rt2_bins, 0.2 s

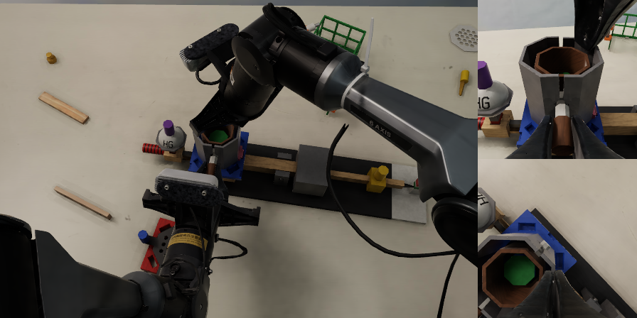R 348 18 148, 23 15 -96, 57 -82 1, 2. L 271 55 108, 93 -16 -33, -17 -99 0, 15. Camera -4 23 705, 44 -2 -90, -1 -100 1

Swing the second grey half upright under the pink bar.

0 129 126 127 127 128 128 255 128 128 128 128 128 129 255
